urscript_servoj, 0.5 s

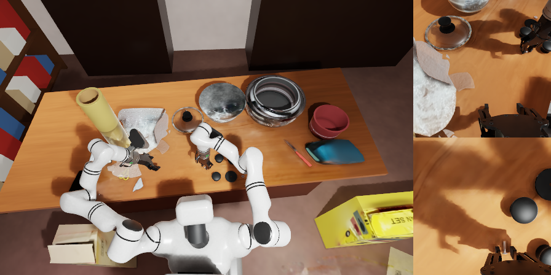R joints 93 99 -116 -49 -106 -102 276, 370 -20 17, 0 0 -100, -64 -77 0, 24. L joints -39 -65 79 97 90 105 -164, 359 221 102, 24 -35 -90, -82 -58 0, 61. Camera -109 -41 1102, 51 1 -86, -3 -100 -2
servoj([1.6215, 1.7224, -2.0208, -0.8600, -1.8500, -1.7752, 4.8249]) # right
rq_move(158) # right
servoj([-0.6890, -1.1352, 1.3816, 1.6880, 1.5709, 1.8255, -2.8596]) # left
rq_move(2) # left

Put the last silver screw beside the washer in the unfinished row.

servoj([1.6075, 1.7332, -2.0274, -0.8654, -1.8582, -1.7629, 4.8341]) # right
rq_move(255) # right
rq_move(1) # left
